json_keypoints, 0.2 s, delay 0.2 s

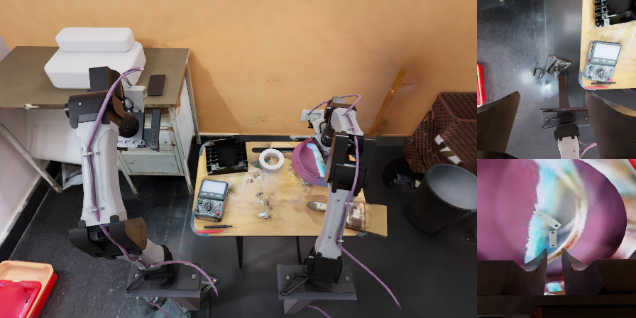R 413 -324 34, 9 -1 -100, 38 -92 4, 19. L 273 269 312, 48 -1 -88, -3 -100 -1, 87. Camera -178 -24 905, 57 4 -82, 2 -100 -3
{"right": {"points": [402.8, -322.7, 153.9, 405.7, -305.8, 33.5, 420.7, -341.7, 35.2]}, "left": {"points": [215.4, 270.1, 417.1, 271.8, 215.4, 311.7, 275.0, 322.4, 312.3]}}

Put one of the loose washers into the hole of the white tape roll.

{"right": {"points": [356.6, -277.1, 210.9, 372.2, -263.0, 91.2, 386.3, -298.6, 95.0]}, "left": {"points": [215.4, 270.1, 417.1, 271.8, 215.4, 311.8, 275.1, 322.4, 312.4]}}
